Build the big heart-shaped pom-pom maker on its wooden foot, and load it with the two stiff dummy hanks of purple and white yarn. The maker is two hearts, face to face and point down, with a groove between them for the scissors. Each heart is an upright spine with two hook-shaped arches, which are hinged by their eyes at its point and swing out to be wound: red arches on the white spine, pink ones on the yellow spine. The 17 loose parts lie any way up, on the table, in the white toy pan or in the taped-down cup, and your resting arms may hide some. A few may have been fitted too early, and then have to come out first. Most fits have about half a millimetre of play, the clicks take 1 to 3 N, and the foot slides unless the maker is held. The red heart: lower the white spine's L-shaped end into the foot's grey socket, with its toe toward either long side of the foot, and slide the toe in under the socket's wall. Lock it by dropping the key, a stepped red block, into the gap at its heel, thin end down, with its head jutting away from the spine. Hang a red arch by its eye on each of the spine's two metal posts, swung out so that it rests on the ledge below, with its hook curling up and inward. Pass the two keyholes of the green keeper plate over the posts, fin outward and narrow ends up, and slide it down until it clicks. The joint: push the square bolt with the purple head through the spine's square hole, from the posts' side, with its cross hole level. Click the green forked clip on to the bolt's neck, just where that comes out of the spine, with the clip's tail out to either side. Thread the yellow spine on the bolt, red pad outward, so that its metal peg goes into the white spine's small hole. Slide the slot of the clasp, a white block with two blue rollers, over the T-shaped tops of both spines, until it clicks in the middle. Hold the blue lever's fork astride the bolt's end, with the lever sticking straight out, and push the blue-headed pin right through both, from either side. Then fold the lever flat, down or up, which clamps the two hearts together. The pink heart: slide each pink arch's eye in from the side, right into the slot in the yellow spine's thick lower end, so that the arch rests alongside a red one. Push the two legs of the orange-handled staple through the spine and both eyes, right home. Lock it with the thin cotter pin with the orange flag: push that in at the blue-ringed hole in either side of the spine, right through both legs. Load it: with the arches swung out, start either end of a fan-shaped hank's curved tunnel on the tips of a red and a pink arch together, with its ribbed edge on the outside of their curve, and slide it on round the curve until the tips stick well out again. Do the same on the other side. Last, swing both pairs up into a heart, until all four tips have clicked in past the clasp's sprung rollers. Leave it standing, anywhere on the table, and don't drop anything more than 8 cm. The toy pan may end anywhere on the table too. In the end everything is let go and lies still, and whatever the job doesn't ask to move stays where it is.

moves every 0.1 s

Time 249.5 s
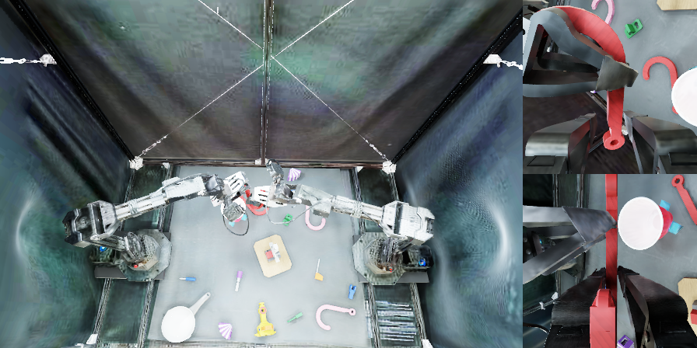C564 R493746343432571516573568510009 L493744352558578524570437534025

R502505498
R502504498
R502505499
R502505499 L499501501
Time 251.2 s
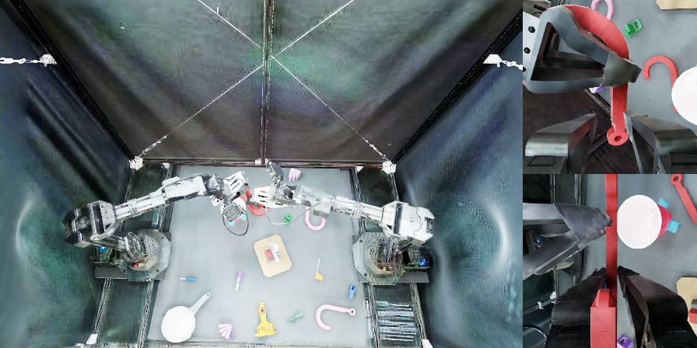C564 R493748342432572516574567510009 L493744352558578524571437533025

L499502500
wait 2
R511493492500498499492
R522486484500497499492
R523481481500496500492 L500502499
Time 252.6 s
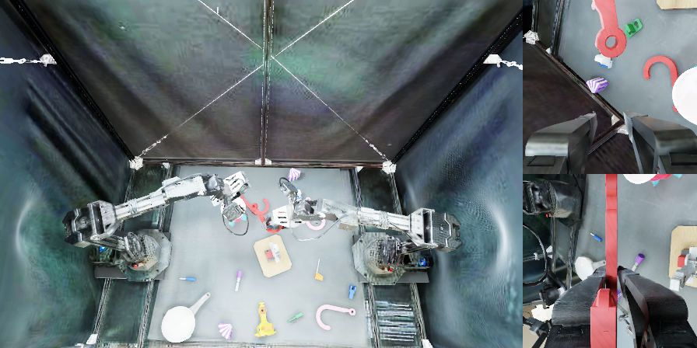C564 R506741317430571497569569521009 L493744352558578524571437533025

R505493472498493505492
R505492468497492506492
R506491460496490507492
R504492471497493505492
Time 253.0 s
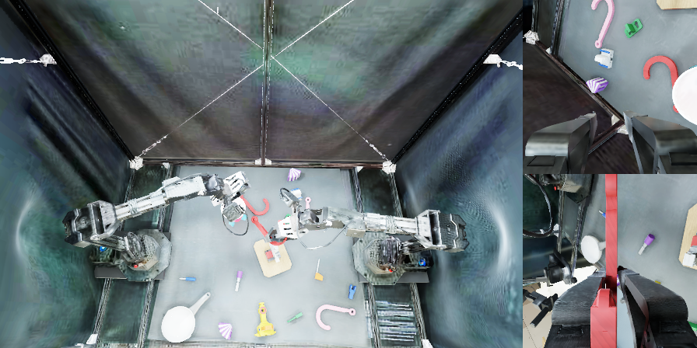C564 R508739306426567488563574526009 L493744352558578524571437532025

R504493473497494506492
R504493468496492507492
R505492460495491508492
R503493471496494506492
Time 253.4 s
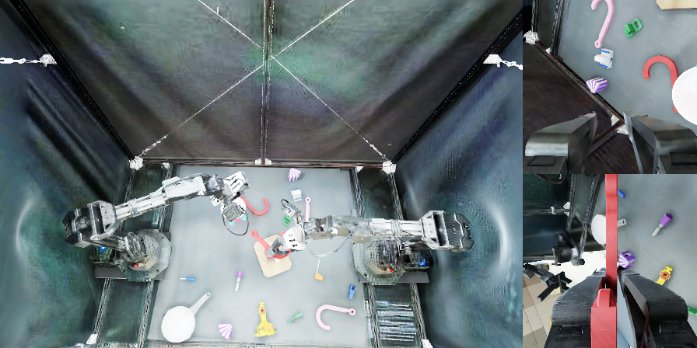C564 R510737294423560478555579528009 L493744352558578524571437533025

R504492472496494507492
R505492469495493508492
R506491461494492510492
R504494472496495506492
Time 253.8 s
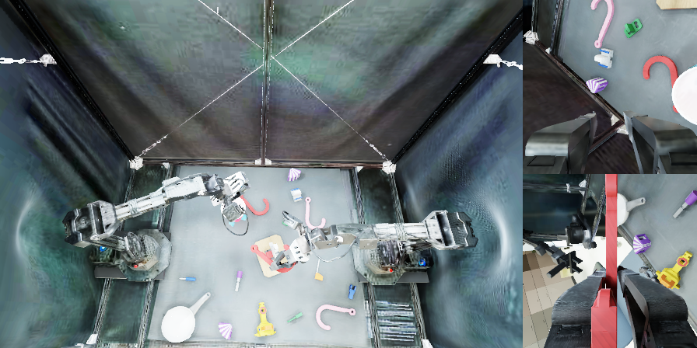C564 R511735283421552468545585528009 L493744352558578524571437533025

R505494473496497507492
R506495469495497509492
R507492461494495511492
R505495472495496507492
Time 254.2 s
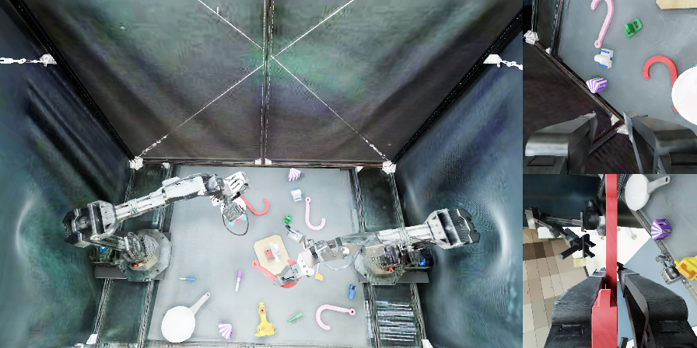C564 R514734271418542461534590525009 L493744352558578524571437533025

R507501476495501506492
R509506473495504508492
R508506475496503507492
R509519484499505504492
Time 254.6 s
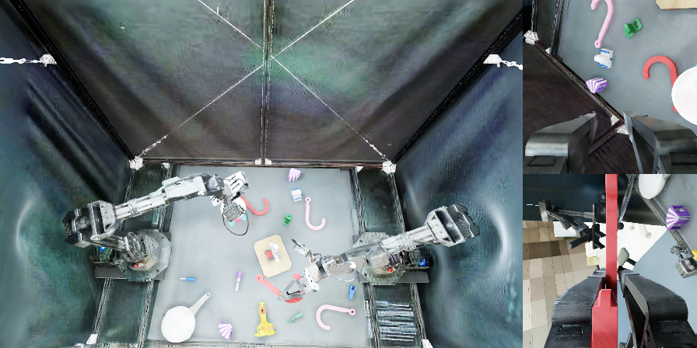C564 R517736263414534462528594519009 L493744352558578524571437533025

R505515498500505501492
R502509501
R500503501
hold
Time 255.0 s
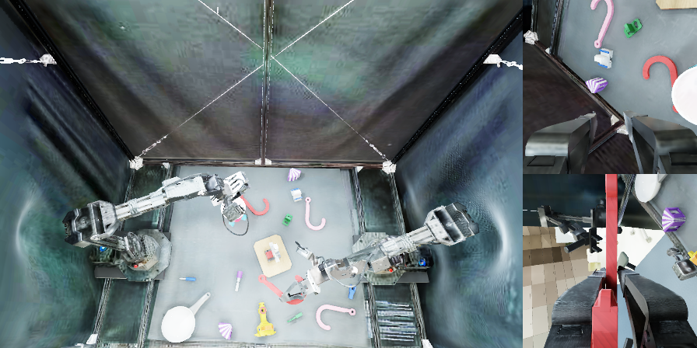C564 R518739263413533464528594518009 L493744352558578524571438533025

hold
hold
hold
hold
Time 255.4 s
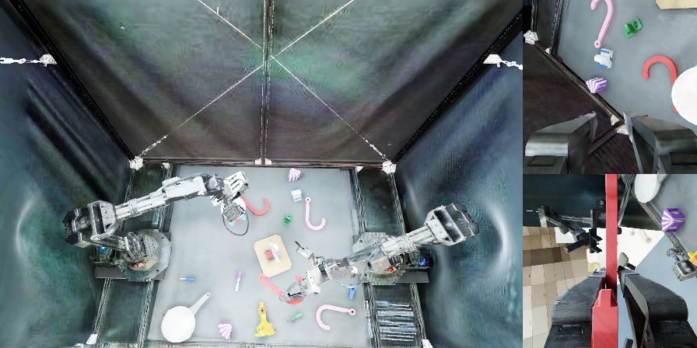C564 R518739263413533465528594518009 L493744352558578524571438533025

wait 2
R501504500502502500492
R502510500503504500492
R502512500503505501492
R502509500503505499492
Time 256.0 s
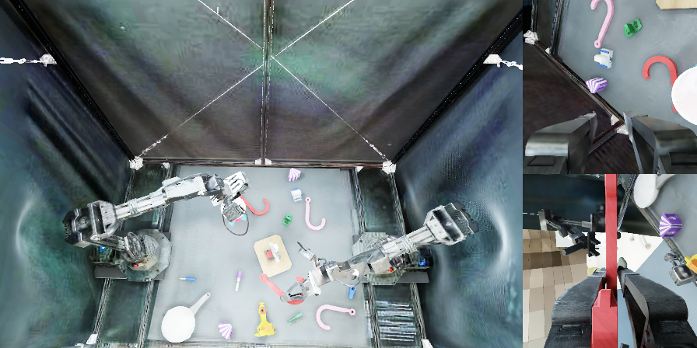C564 R518741263411532469526594521009 L493744352558578524571438533025

R502511501503506498492
R504518503503508495492
R507526504504508493492
R508530505504508492492
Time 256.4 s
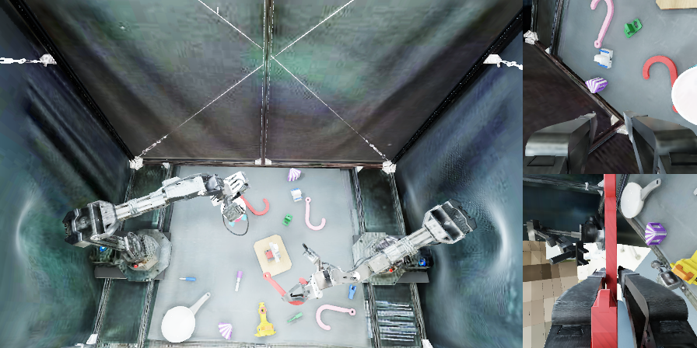C564 R520747264410537478532592523009 L493744352558578524571438533025

R508530505505507492492
R508529506507506493492
R509528506507505493492
R509527507508505493492
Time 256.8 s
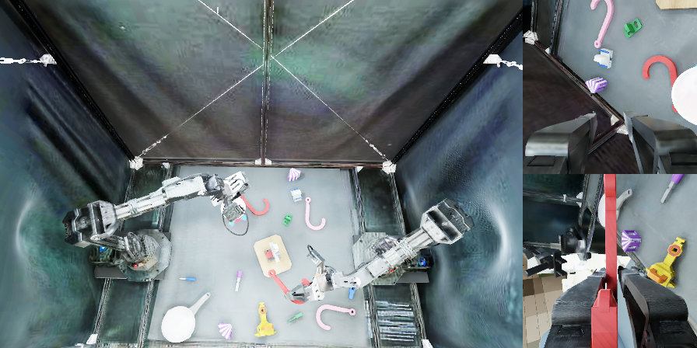C564 R523756267412546489542587527009 L493744352558578524571438533025

R509527507508505492492
R509525508508505492492
R510524507508504492492
R510524508508504492492
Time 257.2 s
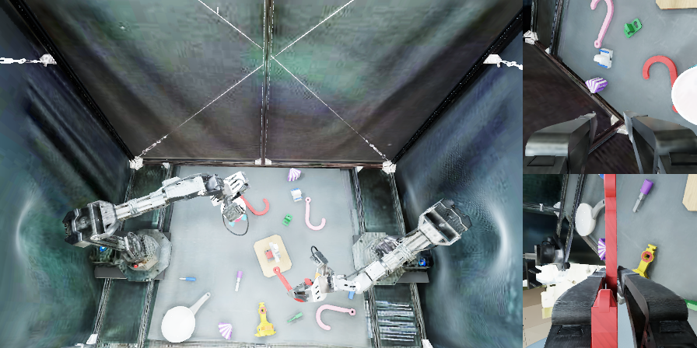C564 R527763270416554499551580532009 L493744352558578524571438533025

R511524508508504492492
R511523508508503492492
R511522508508503492492
R511522508508503491492
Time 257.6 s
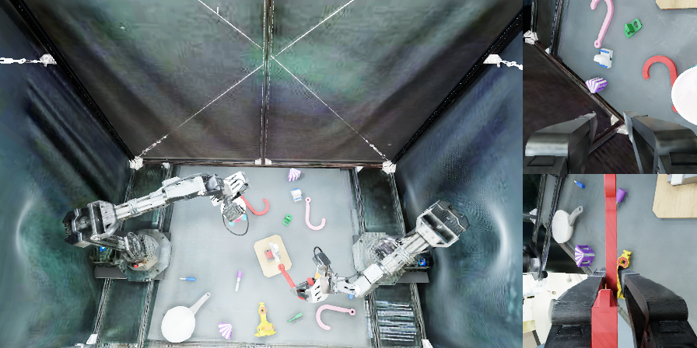C564 R531770273421561508559572536009 L493744352558578524571438533025

R511521508508503491492
R515525511510504489492
R519529515513505486492
R521531517515505484492
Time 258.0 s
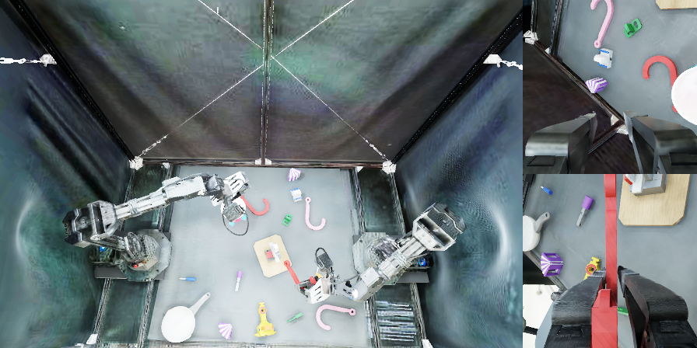C564 R535777276429568519569560540009 L493744352557578524571438533025

R521530518515505484492
R519526517514505484492
R517523516514505484492
R512520517514506484492
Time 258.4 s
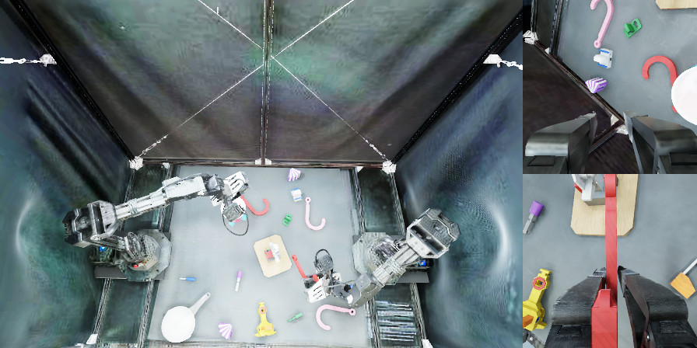C564 R544788284448576539583533545009 L493744352557578524571438533025

R509519517513506484492
R498517519512508486492
R490514521511509488492
R488511519509508491492
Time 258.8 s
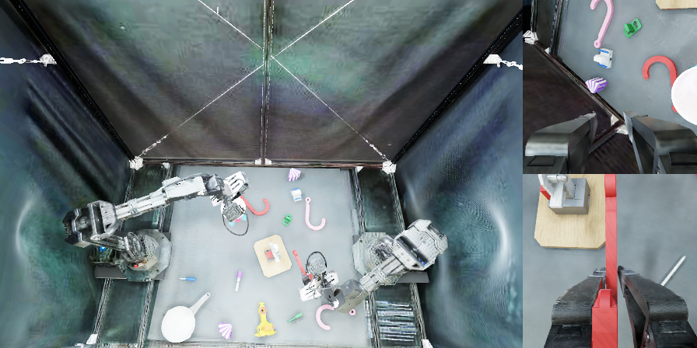C564 R544794290465577554590511542009 L493744352557578524571438533025

R485506512505505495492
R484503505502503498492
R484501502
R489501502
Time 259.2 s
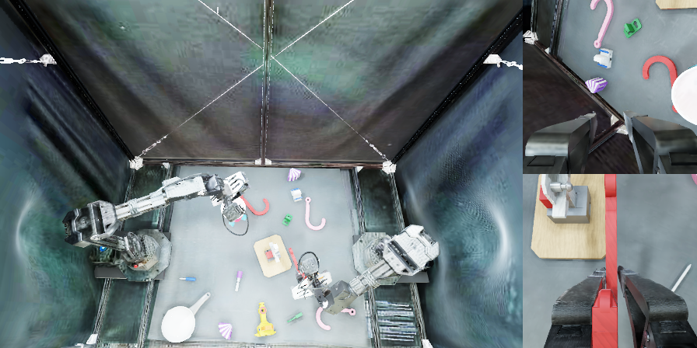C564 R540795292470576557592507539009 L493744352557578524571438533025

R490500502501501501492
R489500502
R489500502501502500492
R488499502
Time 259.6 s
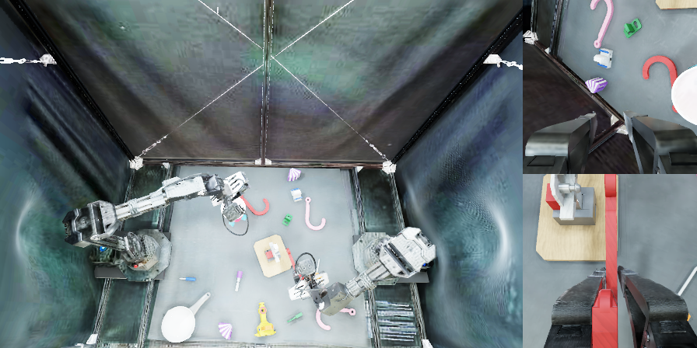C564 R538796291470576558592506539009 L493744352557578524571438533025

R488500502
R491500503
R493499502
R496499502
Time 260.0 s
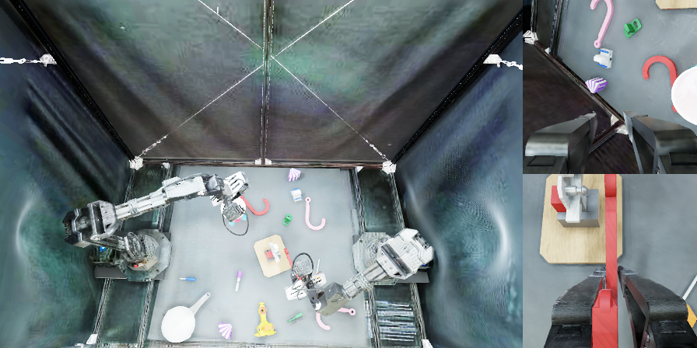C564 R536796291471575559592506538009 L493744352557578524571438533025

R496499502
R497499502
R497499501
R497499501
R498499501
R498499501
R497499501
R498499501
hold
R498499501
R498499501
R495500501499500500492
R493501500498500500492
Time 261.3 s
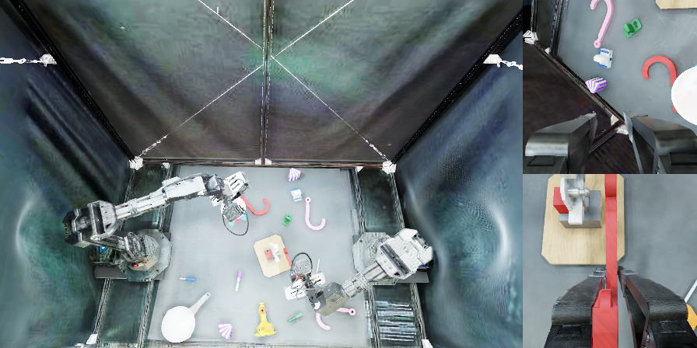C564 R535796292471576558592506538009 L493744352557578524571438533025

R494501500
R494502499497501500492
R493503498496500499492
R494502499497500499492
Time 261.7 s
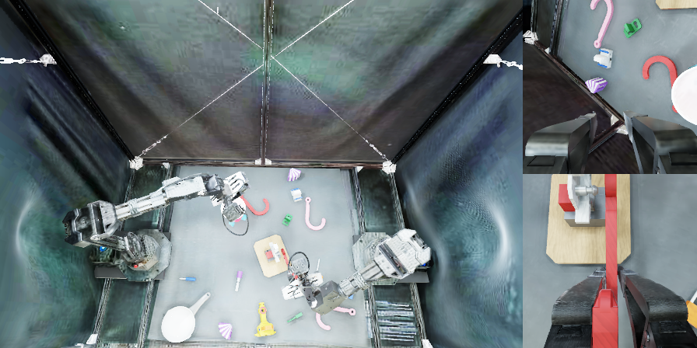C564 R533797291472578556592506538009 L493744352557578524571438533025

R496501500
R498500500
hold
hold
hold
R498499500
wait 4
R499500499498501500492
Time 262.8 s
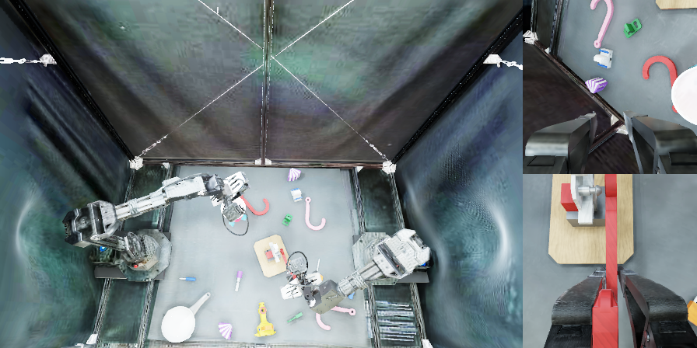C564 R532797291472579555592506538009 L493744352557578524571438533025

R500501498497500500492
hold
hold
hold
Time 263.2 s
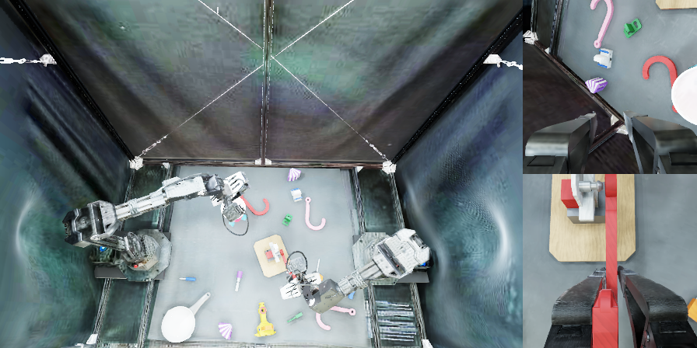C564 R532798290472580553592507538009 L493744352557578524571438533025

R501498500
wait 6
R499500500
R498500499
R496501499
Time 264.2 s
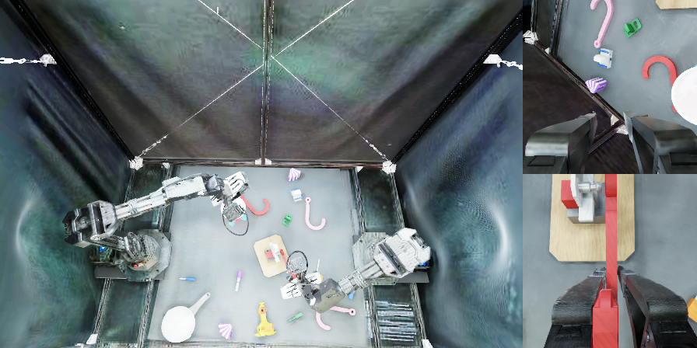C564 R532797290472580553592507538009 L493744352557578524571438533025

R495500499
R493500498
R493501497
R494502497
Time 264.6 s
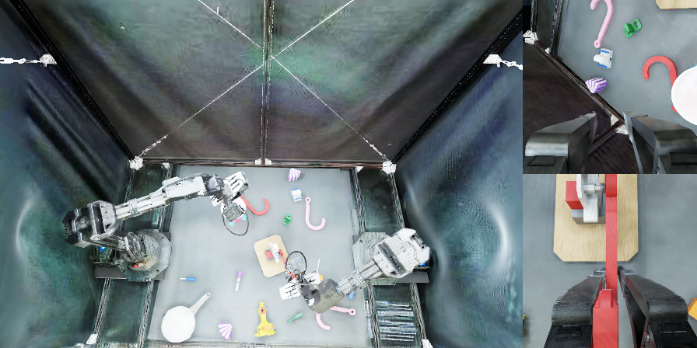C564 R531797290472580553592508538009 L493744352557578524571438533025

R496502499
R497502499
R497502500
R497501499
R497502499
R497502499
R497502499
R497501499
R497502499
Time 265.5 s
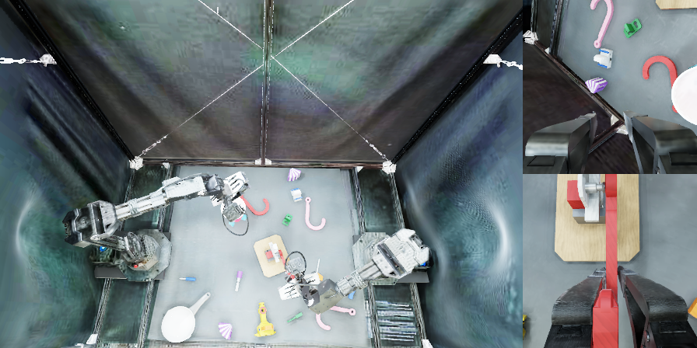C564 R530797290472580553592508538009 L493744352557578524571438533025

R498501500
R498501500
R498501500
R498501500
R498501500
R498501500
R498501500
R498501500
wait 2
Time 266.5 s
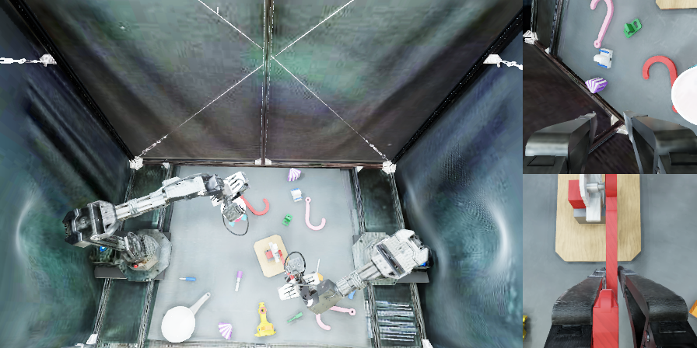C564 R530797290472580553592507538009 L493744352557578524571438533025

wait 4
R497500499
R494499498
R493499497
R494499497
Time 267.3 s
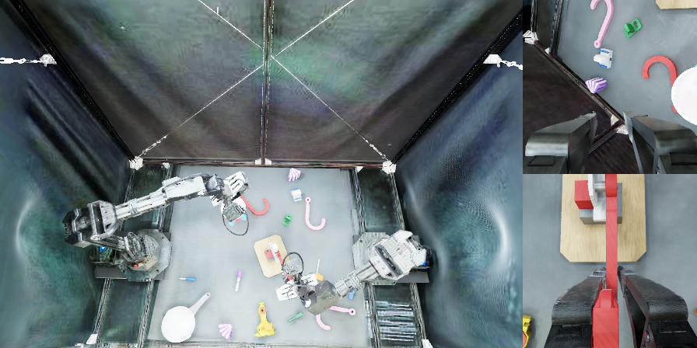C564 R528797289472580553592507537009 L493744352557578524571438533025

R493499496500499500492
R493499496
R495499497
R498499499
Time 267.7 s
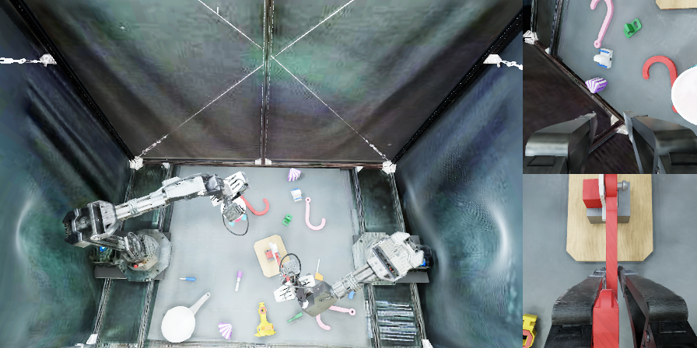C564 R526797288472580553592507538009 L493744352557578524571438533025

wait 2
R499499499
R500499500
R500499501
R500499502501500500520
R499498500501500500520
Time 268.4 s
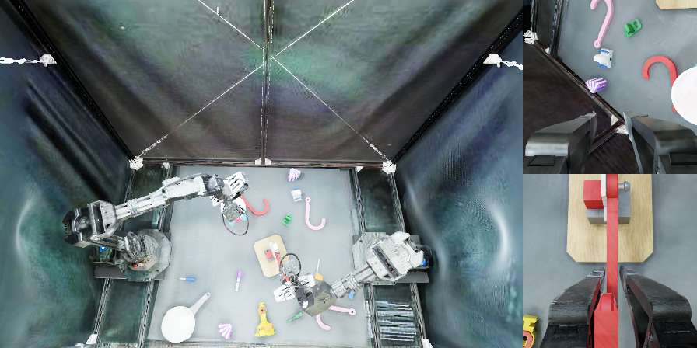C564 R526797288472580553592507538013 L493744352557578524571438533025

R500499500500500500515
hold
hold
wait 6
L491488496
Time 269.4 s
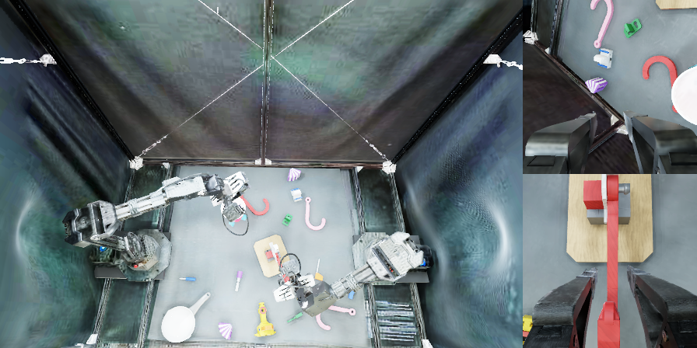C564 R526797288472580554592507538027 L492744352557578524571438533025

L482477493
L474462491500499500519
L472455490500499500520
L466454491497497503511
